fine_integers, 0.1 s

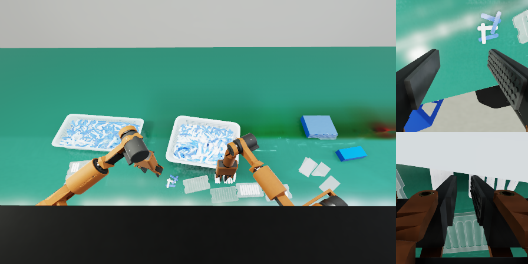R 368 -122 18, 0 0 -100, -1 -100 0, 16. L 350 204 154, 0 0 -100, -30 -96 0, 54. Base. Camera 60 0 944, 53 0 -85, 0 -100 0
36795,-12154,1755,31396,-135,-17,1595,34971,20435,15420,31044,-4698,37,5417,0,0,0

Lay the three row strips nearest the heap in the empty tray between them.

36691,-12117,1940,31379,-141,-19,2398,34972,20455,15394,31051,-4719,36,5372,-1,0,1
